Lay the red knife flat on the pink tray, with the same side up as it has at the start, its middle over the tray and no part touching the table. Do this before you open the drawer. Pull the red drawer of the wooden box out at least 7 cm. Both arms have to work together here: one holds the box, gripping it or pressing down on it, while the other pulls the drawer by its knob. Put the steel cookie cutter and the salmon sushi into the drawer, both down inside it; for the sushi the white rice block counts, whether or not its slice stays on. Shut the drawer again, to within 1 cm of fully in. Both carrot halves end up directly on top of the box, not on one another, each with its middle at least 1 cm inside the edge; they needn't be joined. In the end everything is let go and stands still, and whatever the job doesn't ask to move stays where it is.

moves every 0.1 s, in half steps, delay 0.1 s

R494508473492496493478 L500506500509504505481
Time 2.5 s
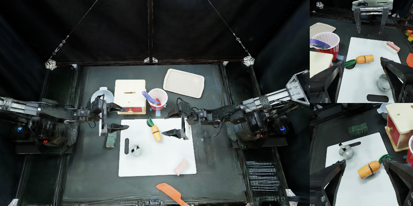C566 R510692307411545498509521597068 L473683312595531510515486402069

R487516448486492485478 L503510499517510512481
R484520426483490482487 L503512499522512516489
R482514417481490481500 L507506504525512514500
R483512421481490481500 L508502507522510511500
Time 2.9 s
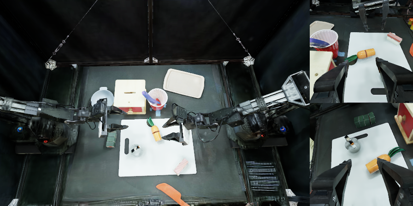C566 R509696300415552492507526596047 L472686311593537508510495401051

R487510422481492479500 L510500509522510511500
R489510421483492480500 L507500511523510514500
R491508422485492481500 L507502511522510511500
R496510419486494479500 L506502513520510510500
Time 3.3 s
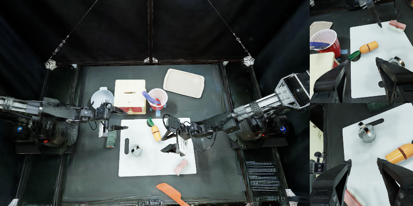C566 R509701285425564481507536593047 L472689311589545506500512401051

R501510418486494477500 L506502514521510513500
R502510421490494478500 L506500514521510513500
R506510420490494478500 L506498514522510511500
R511510420493494477500 L505500516522510511500
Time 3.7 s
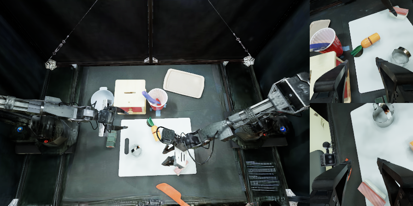C566 R510705272437573473511542590047 L472692313585552506491525404051

R512508422493496477500 L505500516522508511500
R517508421495498475500 L505500516521510513500
R521510421498498474500 L505500518523510514500
R522508425499498477500 L503502518521508513500
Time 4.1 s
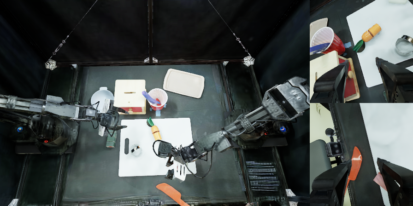C566 R514710259451582470517543589047 L471694314580559507481536409051

R527508427502502475500 L505500518521508513500
R530508426504504474500 L503502518523510514500
R528506433505502477500 L505500516522510511500
R531504434509504478500 L505500516521512513500
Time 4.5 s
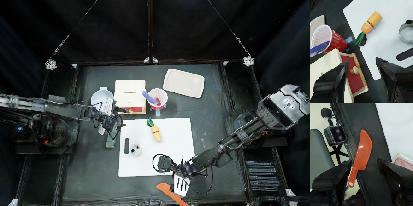C566 R521714247466590473526537589047 L470697317574566510470546417051

R535504436514510477500 L505500516523512514500
R530500445512508483500 L505498512519510512500
R537500444517510485500 L505498512521512513500
R539502443522516484500 L506500513524516516500
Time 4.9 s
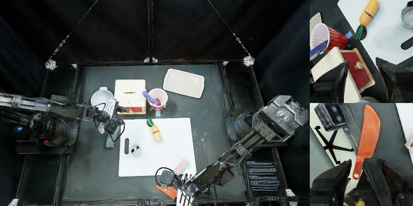C566 R528718237478596482537525590047 L469699319568572514459553426051

R528496457516510490500 L507496511517510512500
R528492459518512495500 L506498508519512512500
R526492464523518499500 L505498510522514516500
R522490471519514500500 L506496508517512512500
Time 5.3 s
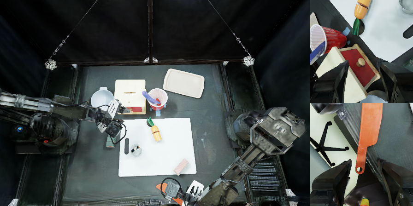C566 R534720231485599494545513588047 L469701321563576517448557436051

R522486471516510503500 L508498509519512512500
R514484475517514505500 L507500511522514516500
R506484481511512506500 L506504513527518521500
R503482484503504503500 L504504514529520522500
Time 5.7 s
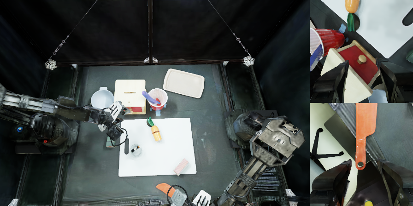C566 R539721227486599510554499584047 L468703322554581523434558452051

R494480492 L506502514529520522500
R491482495 L506500514527520521500
R491482495 L506500514527520521500
R491482495 L506500514529520522500
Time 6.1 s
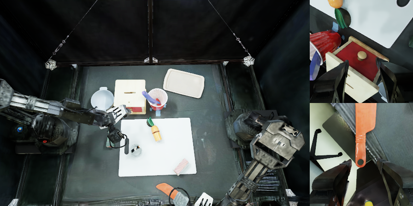C566 R540721226486598511555498584047 L467706324545584531420553472051

R493484496 L506498513528520524500
R494488498 L506498513528520524500
R496488499 L506496513525516521500
R496490499 L508494513524514516500
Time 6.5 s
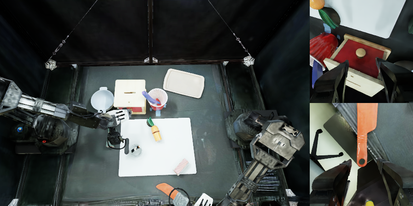C566 R539720225485598511555499584047 L467708327536585540410542492051

R499492497 L510490509514508509500
L509488505506504502500
L510488503
L508488501
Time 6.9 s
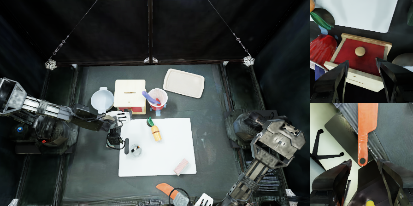C566 R539719225485598510555500584047 L467708328532584544407536500051

L508488501
L508488502
L508490502
L504494501
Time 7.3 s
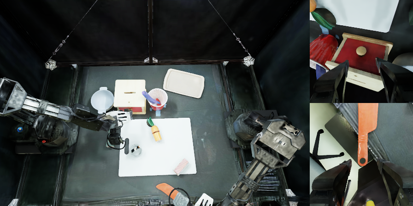C566 R539719225485598510555500584047 L467708328533583545407536500051

L502496501
L501496503
L502496501
hold
hold
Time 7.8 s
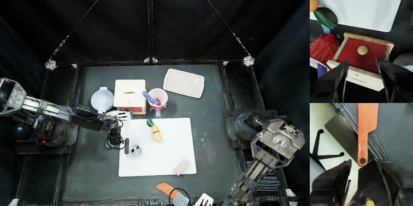C566 R539719225485598510555500584047 L468707328533583545407537500051

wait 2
R496518499
R493532502
R495542503
R498540508
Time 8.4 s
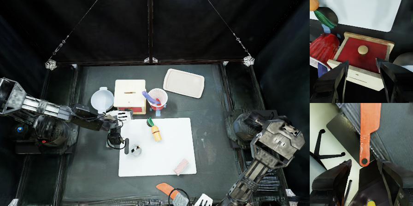C566 R538720224484598509555502584047 L468707328533583545407537500051

R501538511
R503538511
R502538513505502497500
R502538513505502497500
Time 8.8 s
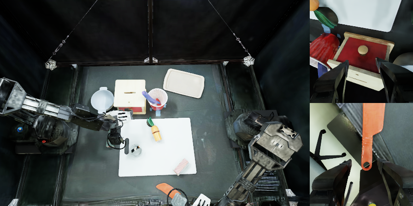C566 R537723224483598508555502584047 L468707328533583545407537500051

R502536513505502497500
R504536514
R504534514506500495500
R505528512506500495500
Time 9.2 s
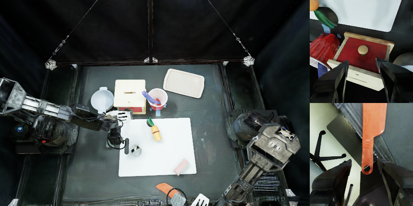C566 R537727224483598509556502583047 L468707328533583545407537500051

R505522512
R505518510
R505516510
R505516510
R505516510
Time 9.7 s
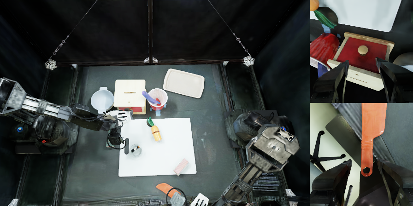C566 R537728224484598509556501583047 L468707328533583545407537500051

R503512509
R504510508
R503506503
R501504503
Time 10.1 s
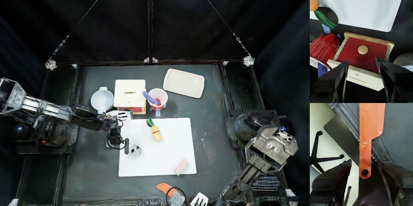C566 R537729225485598511556500583047 L468707328533583545407537500051

hold
hold
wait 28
R500502500499500502460
R501502498500500500460
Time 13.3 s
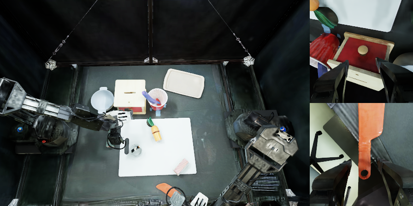C566 R537730225485598511556499583040 L468707328533583545407537500051

R498498499500500500468
R498498499500500500479
R499498497499500502479
R499498497499500502479
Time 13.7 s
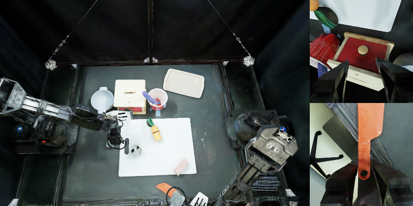C566 R537730226485598511556499583022 L468707328533583545407537500051

R500470500
R501442504
R509416538
R516402568495502503490
R519422584
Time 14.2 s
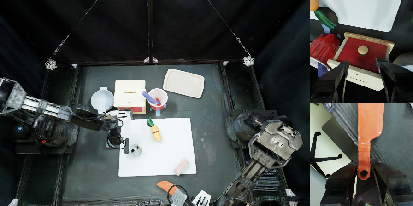C566 R539722230485598512556498583022 L468707328533583545407537500051

R519446584498504499490
R521460580
R518472556
R516476555498502499490
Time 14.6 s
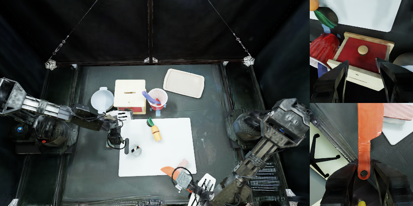C566 R542712244485598511557499582022 L468707328533583545407537500051

R520476563498502499490
R520474576
R513480559499502502490
R515484559500504500490
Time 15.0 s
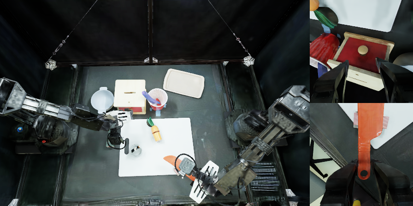C566 R544708255485598511559500581022 L468707328533583545407537500051

R519484567
R521482578
R515488559
R517490560501502498490
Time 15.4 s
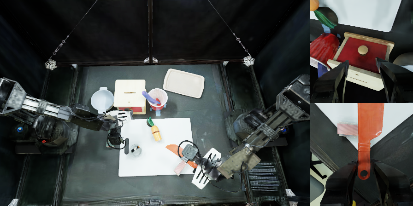C566 R547704265485598511559500581022 L468707328533583545407537500051

R519490567
R519486579501504498490
R514494561
R514496561
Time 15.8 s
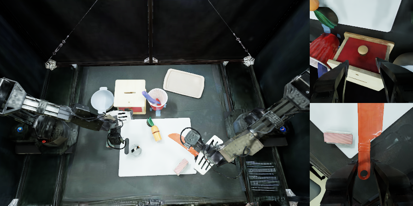C566 R549701278485598511561500580022 L468707328533583545407537500051

R516498568
R516494581501504498490
R515498559
R513502559
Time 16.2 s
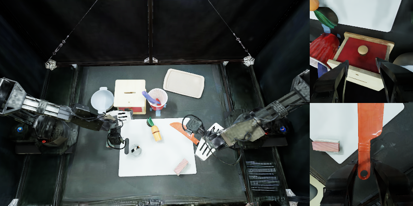C566 R551699290485598512562500579022 L468707328533583545407537500051

R514504567
R514504582499504497490
R512506562
R511508558
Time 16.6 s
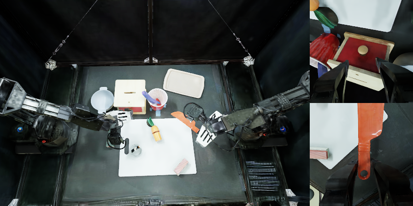C566 R552698302485598512562500578022 L468707328533583545407537500051

R509510564
R508512580499504496490
R507512559499506496490
R507514557
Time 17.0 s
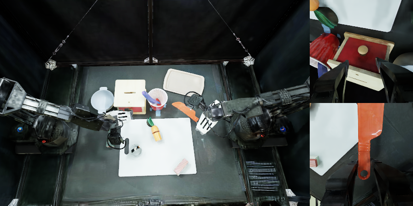C566 R554698314486598512563500577022 L468707328533583545407537500051

R505516563
R506520580499504497490
R505518558
R503522556
